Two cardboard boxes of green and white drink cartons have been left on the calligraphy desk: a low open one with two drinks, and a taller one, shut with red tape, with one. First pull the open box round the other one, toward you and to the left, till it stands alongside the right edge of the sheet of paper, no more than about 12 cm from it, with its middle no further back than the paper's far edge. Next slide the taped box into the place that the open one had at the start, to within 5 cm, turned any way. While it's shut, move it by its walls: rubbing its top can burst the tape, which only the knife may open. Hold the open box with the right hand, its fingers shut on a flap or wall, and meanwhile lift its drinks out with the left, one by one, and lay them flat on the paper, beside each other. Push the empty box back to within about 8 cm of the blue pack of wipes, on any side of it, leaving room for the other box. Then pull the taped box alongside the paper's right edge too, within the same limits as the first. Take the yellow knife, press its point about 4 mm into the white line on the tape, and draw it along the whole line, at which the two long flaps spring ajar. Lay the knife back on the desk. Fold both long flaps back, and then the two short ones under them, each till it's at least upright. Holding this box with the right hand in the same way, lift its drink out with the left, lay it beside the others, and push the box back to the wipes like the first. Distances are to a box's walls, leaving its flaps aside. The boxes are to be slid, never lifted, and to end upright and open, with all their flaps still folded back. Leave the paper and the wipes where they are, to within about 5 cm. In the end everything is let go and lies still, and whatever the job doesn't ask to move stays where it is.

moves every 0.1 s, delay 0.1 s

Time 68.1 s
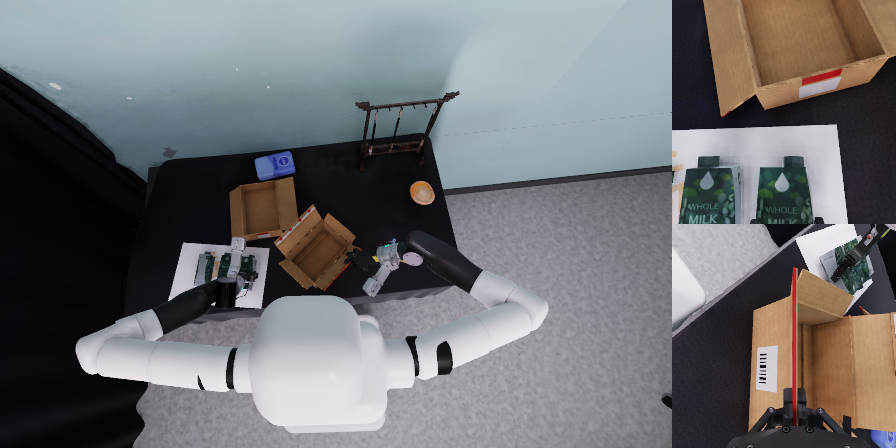C571 R503780318422563499445433550004e612712272 L410806315495591542599509493054e361702248

L502499502
L502499502
L501499502
L501499502
L501499502
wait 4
L500500501500500500514
L500500501500500500514
L500500500500500500511
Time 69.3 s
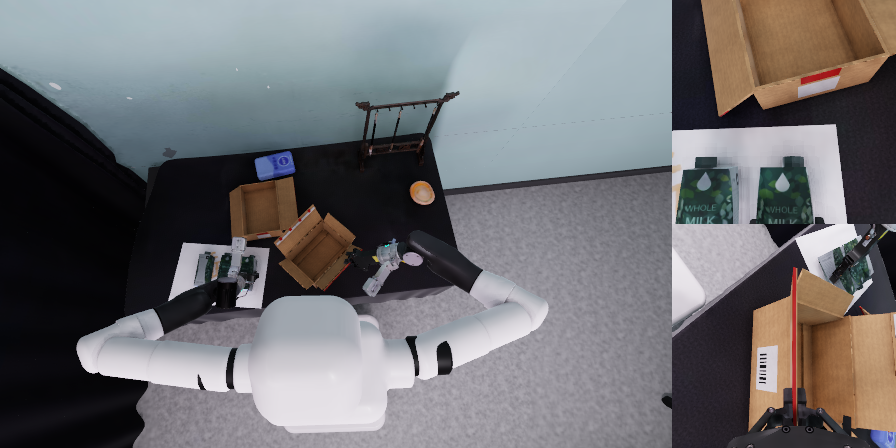C571 R503780318422563499445433550004e612712272 L411805316495590543599509493063e361703249

hold
hold
hold
hold
R508499505500504500497 L500492500
R516498510500508500497 L500483502
